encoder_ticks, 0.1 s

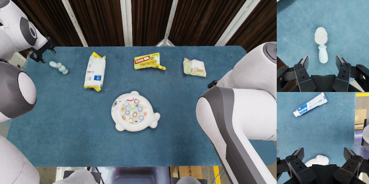R joints 0 -40 1 -155 -1 113 45, 324 -253 299, -3 -2 -100, -100 0 3, 85. L joints 12 33 11 -99 -8 132 105, 618 505 119, 0 0 -100, -84 54 0, 60. Camera 162 -4 856, 36 2 -93, 6 -100 1
2044,1598,2054,287,2040,3337,2561,85,2190,2429,2178,920,1953,3545,3248,60

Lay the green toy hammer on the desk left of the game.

2044,1598,2054,287,2040,3337,2561,85,2191,2467,2179,919,1937,3583,3232,60
